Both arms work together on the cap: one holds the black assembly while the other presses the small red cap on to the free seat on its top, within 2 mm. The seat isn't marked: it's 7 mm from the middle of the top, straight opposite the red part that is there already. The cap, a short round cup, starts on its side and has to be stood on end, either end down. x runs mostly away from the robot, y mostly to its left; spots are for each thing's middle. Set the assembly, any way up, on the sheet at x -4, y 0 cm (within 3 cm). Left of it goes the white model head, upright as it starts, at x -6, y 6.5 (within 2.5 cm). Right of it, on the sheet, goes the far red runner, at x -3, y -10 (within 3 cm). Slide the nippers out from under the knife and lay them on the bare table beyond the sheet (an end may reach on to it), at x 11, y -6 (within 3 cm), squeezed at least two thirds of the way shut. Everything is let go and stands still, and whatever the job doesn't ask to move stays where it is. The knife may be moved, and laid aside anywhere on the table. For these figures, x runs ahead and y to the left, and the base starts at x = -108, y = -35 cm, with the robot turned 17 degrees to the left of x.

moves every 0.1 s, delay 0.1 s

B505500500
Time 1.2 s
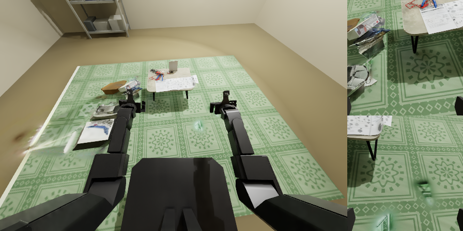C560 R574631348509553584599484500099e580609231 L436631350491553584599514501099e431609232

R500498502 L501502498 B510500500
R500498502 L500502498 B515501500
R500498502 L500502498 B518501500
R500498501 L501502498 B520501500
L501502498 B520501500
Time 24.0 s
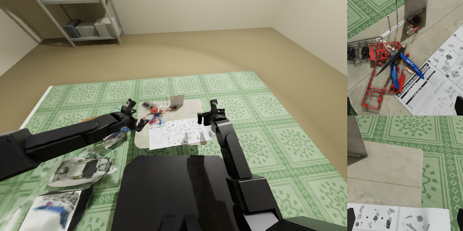C560 R550624328491558581598491518099e577608215 L457618317544567560580500440099e378552251

R466493475499494503500
R477497482499496502500
R481495485499497501500
R476493481499497501500
R466492475499495503500
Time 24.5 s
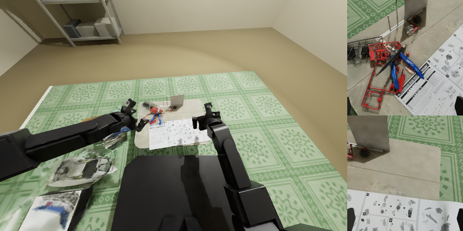C560 R539622320484559579597493525099e574608210 L457618317544567560580500440099e378552251

R477496483499497503500
R481495485500497501500
R477494482499496501500
R469494476498495503500e494499488
R479495484499497502500e498500493
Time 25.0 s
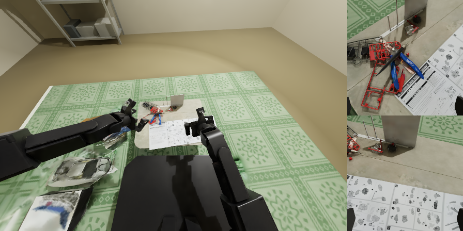C560 R527620310476561576595497532099e570607204 L457618317544567560580500440099e378552251

R485495488500497501500
R488496489
R487498487499498500500
R487498488e500500496
R490496493500499502500e502501499
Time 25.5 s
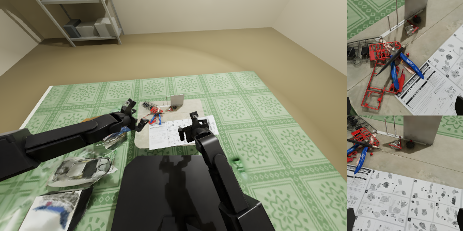C560 R520618304472562574593499536099e569607202 L457618317544567560580500440099e378552251

R491497493
R496499494
R494500493499499500500
R494499493e503501499
R494498495e503501500
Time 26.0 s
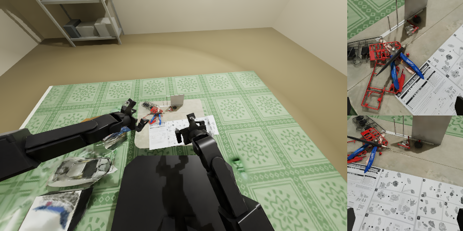C560 R516617302470562573593501538099e569607201 L457618317544567560580500440099e378552251

R496498496
hold
hold
hold
hold
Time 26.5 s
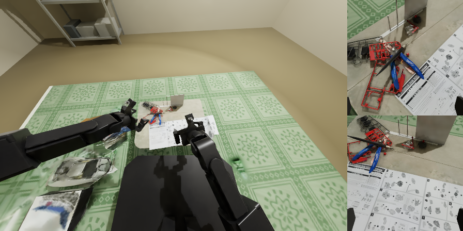C560 R514616301469562573592501538099e569607202 L457618317544567560580500440099e378552251

hold
hold
R500502499
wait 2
L510509508499496500493
L520516517498491500493
L531518519498491499500
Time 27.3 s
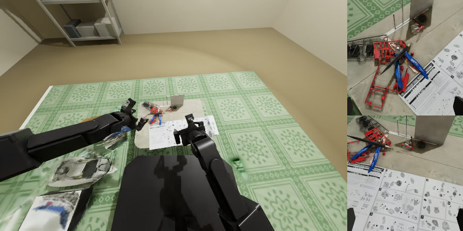C560 R514616300470562573592501538099e569607201 L457620319540568561583501445094e380554252

L531518520498491499492
L524520522498490501492
L523521521498490501500
L526521520498491501492
L524522521497490501492
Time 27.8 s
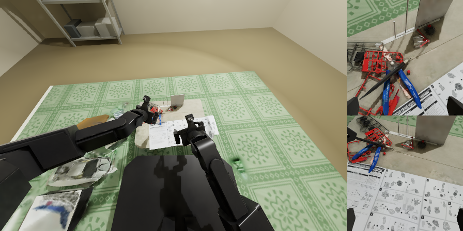C560 R514616300470562573592501538099e569607201 L471628329529570565592498460082e395570263

L523522521497490501500
L524522521498490501492
L523522522498489502492
L523521521497490502500
L524520521498490501492
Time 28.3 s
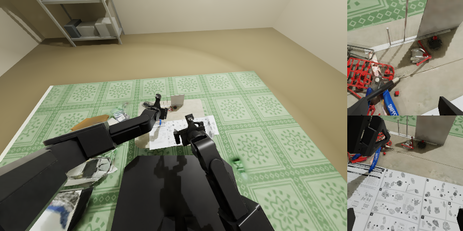C560 R514616300470562573592501538099e569607201 L483637339516574566598498478067e413580271

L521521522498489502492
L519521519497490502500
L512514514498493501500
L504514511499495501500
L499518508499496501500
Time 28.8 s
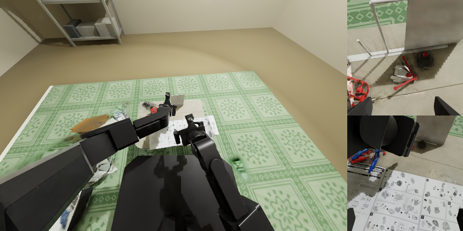C560 R514616300470562573592501538099e569607201 L493643347507576565600499491058e431586278

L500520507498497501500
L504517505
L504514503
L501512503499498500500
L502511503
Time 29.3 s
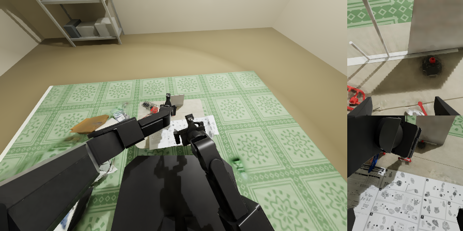C560 R514616300470562573592501538099e569607201 L493649350504576565600500494058e435587278

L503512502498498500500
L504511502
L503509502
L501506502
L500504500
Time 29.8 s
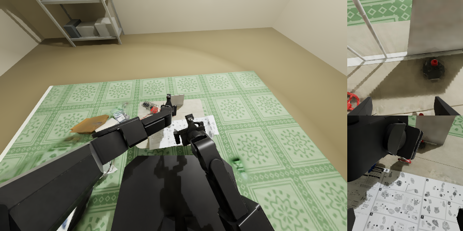C560 R514616300470562573592501538099e569607201 L493652352503576565600501495058e438587279

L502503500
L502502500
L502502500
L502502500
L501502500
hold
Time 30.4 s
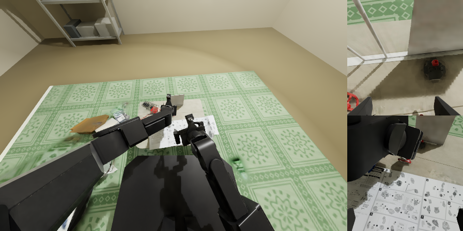C560 R514616300470562573592501538099e569607201 L493653352502577564600500496058e439587279

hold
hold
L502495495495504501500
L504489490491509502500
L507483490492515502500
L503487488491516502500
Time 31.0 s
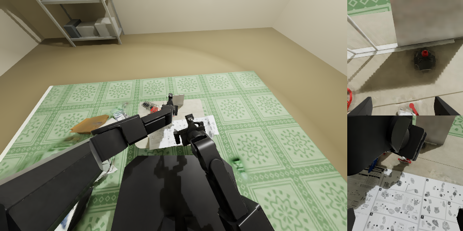C560 R514616300470562573592501538099e569607201 L496651349506583556599500488058e438585282

L500493486489515503500
L502493485489515503500
L502499491494510502500
L498506496498505501500
L496513494498503502500
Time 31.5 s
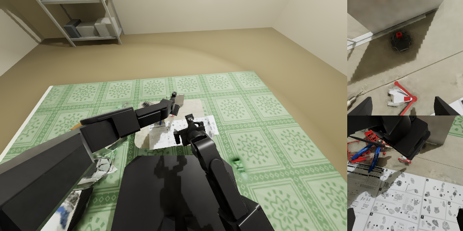C560 R514616300470562573592501538099e569607201 L499647344515591539594499466058e433577287

L494514495498501502500
L495513495498501502500
L495514494497502502500
L496514493497502502500
L497511494
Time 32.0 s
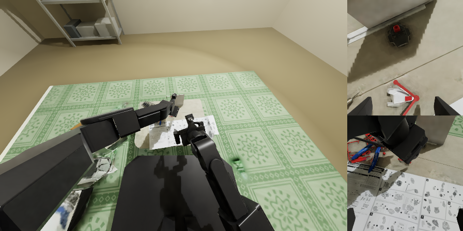C560 R514616300470562573592501538099e569607201 L498651343515592536593500463058e433577287

L500508495
L501507494
L501506494
L501506494
L501506494
L501504496
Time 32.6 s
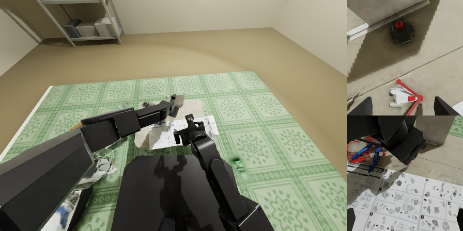C560 R514616300470562573592501538099e569607201 L497652343514592536593500463058e433578287

L500503498
L501502498
L500502499
L500502499
L500502499
L500502499
L500502499
L500502499
L500502499
L500502499
L500502499
L500502499
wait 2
L501507499
L501512498
L500515497
L498513498
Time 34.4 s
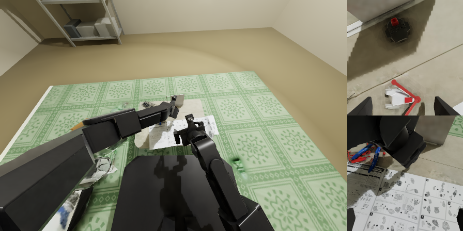C560 R514616300470562573592501538099e569607201 L498655342514592536593500463058e434578287

L497508501
L498507501
L499508501
L500510500
L499510500
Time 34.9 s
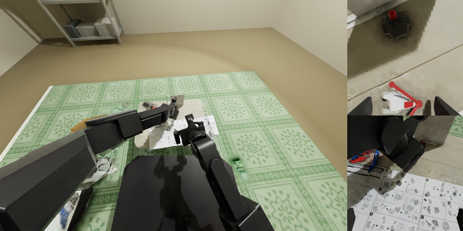C560 R514616300470562573592501538099e569607201 L498658342514592535593500463058e436580286

L498507501
L497504501
L498502501
L499502501
L499502501
L499502501
hold
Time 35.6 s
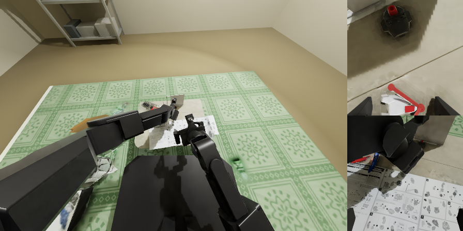C560 R514616300470562573592501538099e569607201 L498660342514593535593500463058e437580286

hold
hold
L500501500500500499460
L500501500500500499460
L499501500500500500472
L499501500500500500484
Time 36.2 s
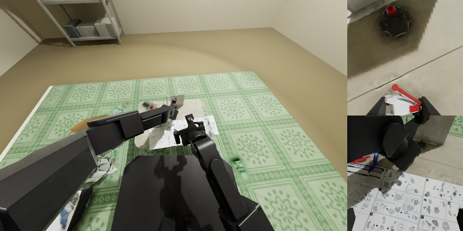C560 R514616300470562573592501538099e569607201 L498660342514593535593500463033e436580286

L499501500500500500484
L499501500500500500484
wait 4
L498490492500504500490
L497480483500508500490
L495481474502515499490
L492490469502518500490
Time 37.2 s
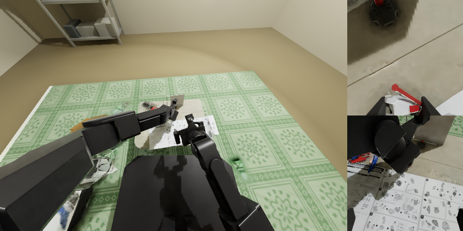C560 R514616300470562573592501538099e569607201 L498657337517593533590499456033e432579285

L494497478501512500490
L497498479501510500490
L498498479501511500490
L496498477501512500490
L493500484501508500490
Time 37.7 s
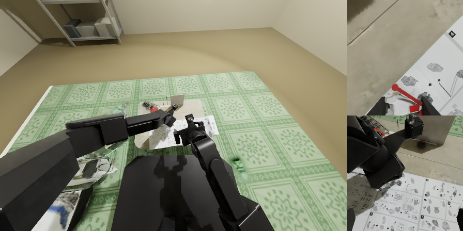C560 R514616300470562573592501538099e569607201 L496655326524593529578500438033e423577283

L496502488500506500490
L498503490501505500490
L498504491501505500490
L497504491500505500490
L495504493501504500490
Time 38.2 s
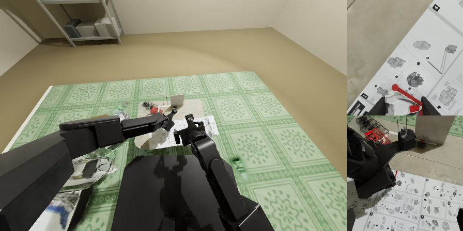C560 R514616300470562573592501538099e569607201 L495657320527593527572499431033e420576281

L495503494501503501490
L495504492500503501490
L498502494501504500490
L498501496
L498500499
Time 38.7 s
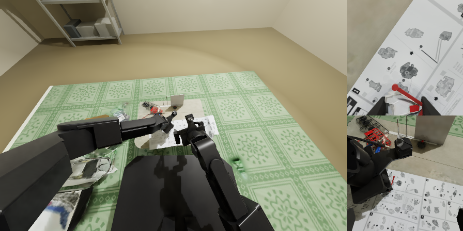C560 R514616300470562573592501538099e569607201 L494659318528593525569499428033e419576281

hold
hold
hold
hold
hold
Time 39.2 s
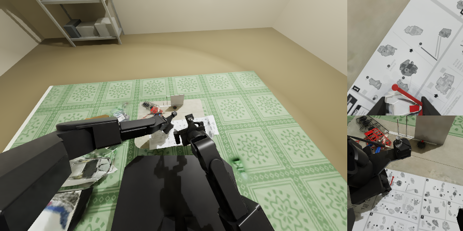C560 R514616300470562573592501538099e569607201 L494659317528593526568500427033e418576280

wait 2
L500501501
L500503501
R506508513500500500481 L500503500500500500509
R511514525501501501481 L499503500
R518519535501503499490 L499503500
R520520536500504498481 L499503501500499501514
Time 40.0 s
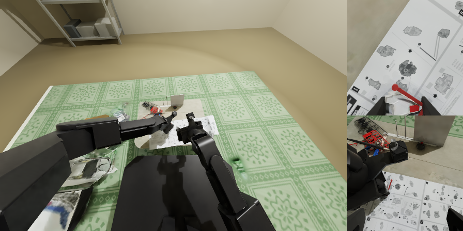C560 R516619305469561573593502537079e570607205 L494658317528592526568500427033e418576280

R516520534500503499481 L499503501500499501513
R517520534500503499491e509503528 L500502500500500500508
R514521535500503499484 L500489501
R510521537500503499483 L498475502
R506522535499503500490 L499464504
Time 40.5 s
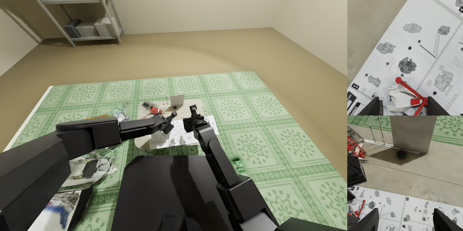C560 R522627321473560576594501533047e572609217 L494658316527593525568500427045e417575281

R498520534499504500500 L492467516502504498495
R488519533499504501500 L486473527502508498495
R482518533 L476480532501507500500
R482519532499502500500e486500536 L472485535502506501495
R482519531499503499500 L469490536502505501495
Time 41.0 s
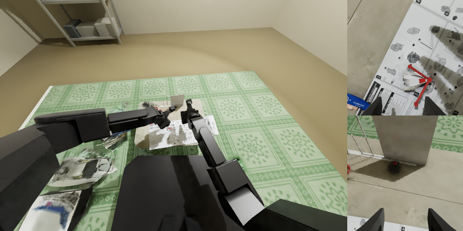C560 R519635337477559577596502528042e566609231 L489646321532593520557498418039e410566283

R475518528 L468491535501505501500
R472518527499501500500 L468491536501505502494
R476518528 L468491535501505502494
R479517526498501499500e488491537 L470492532501504502500
R486513518e496493530 L476495525501501502500
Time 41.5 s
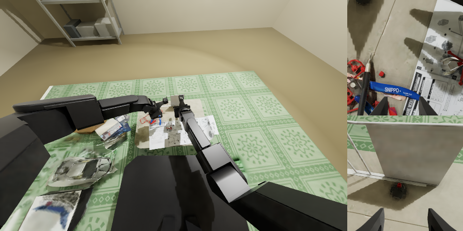C560 R509642350480559578597502523042e557607245 L479641333535592515542499409029e407557287

R489513513 L482502519501499501500
R494517509 L488507513501500500500
R493518507498501500500 L489509513
R492512508 L492507512501500502500
R492508508e500494518 L495505511
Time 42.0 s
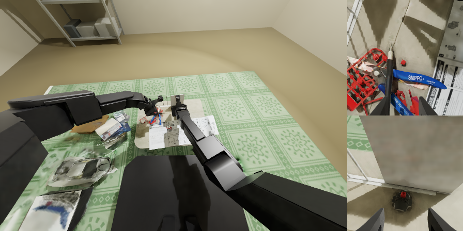C560 R505649355482560578597500523042e555605254 L471644338535592515541499409029e407555289

R496507508e504494518 L501503510
R499506508501498498500 L502501510501501500500
R502508507 L501501510
R502509506 L499502511
R500507506 L500500511502501500500
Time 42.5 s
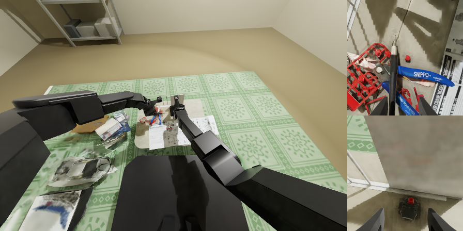C560 R503652357481560578597501522042e554603259 L469646339535593514540499408029e409555289

R499502506 L502499509
R498499504e502497508 L503497509
R497498504e502498507 L503497508
R498497505 L504496508
R503498505 L503497508
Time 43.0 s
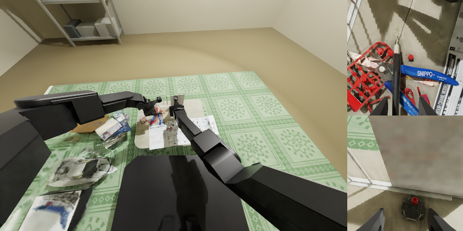C560 R502654358481561577597502523042e554602261 L469647339535593514539499408029e409555290

R502499503 L503497506
R502501502 L501500503
R502501501
hold
hold
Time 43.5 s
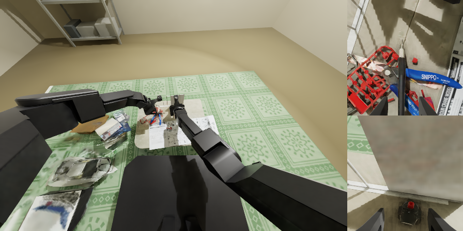C560 R503653359481560577597501523042e555601262 L469646341535593515539500408029e410555291

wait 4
R500506502 L501506501
R501510504500501499500 L502511502
R501513503 L502514501
R499512502 L500514498
R495510500 L498513497
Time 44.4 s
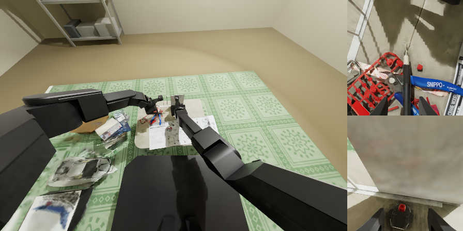C560 R505656360483560578598499522042e555600264 L471648343536592516539501408029e412556292

R494509500 L497513496
R494509501e498495511 L498515494
R494510501e498495512 L499516493
R496505501 L499514491
R500505499 L499512491
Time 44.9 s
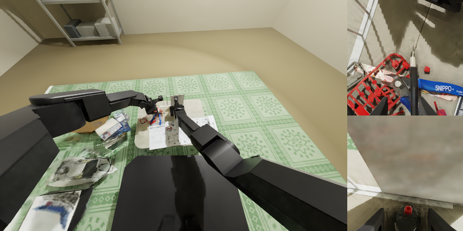C560 R503659361482560578598501522042e553598268 L470650345535592517539502408029e414556293

R498504498 L499509491
R498504498 L499509491
R498504498 L500509491
R498503498 L500509491
R498502499 L500507493
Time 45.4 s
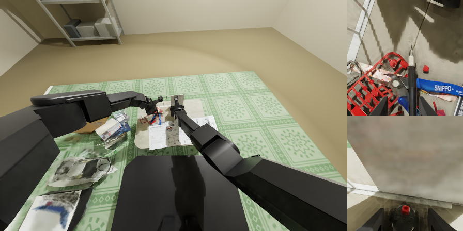C560 R504659361483560578598500522042e553598268 L470652344535592516539502408029e415557292

R498502499 L500503497
R499502499
R499502499
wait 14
L499503499
L499505497
L499505497
L500503499
